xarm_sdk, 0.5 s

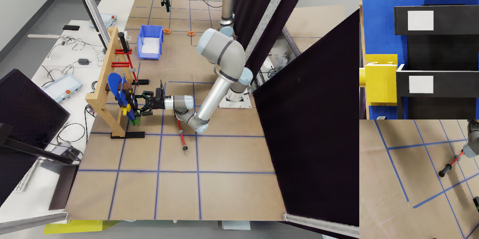R 548 -123 370, -18 79 -59, 38 61 70, 87. L 686 645 263, 100 5 0, 5 -100 -1, 88. Camera 453 1085 914, -2 -47 -88, -100 -1 3
right.set_servo_cartesian([547.6, -122.6, 369.9, 130.0, -24.1, 174.0])
right.set_gripper_position(843)
left.set_servo_cartesian([686.4, 644.9, 262.6, -86.7, -89.6, -90.2])
left.set_gripper_position(850)

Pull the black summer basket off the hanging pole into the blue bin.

right.set_servo_cartesian([547.6, -122.7, 369.9, 130.0, -24.1, 174.0])
right.set_gripper_position(848)
left.set_servo_cartesian([647.1, 641.9, 264.3, -73.9, -89.5, -103.1])
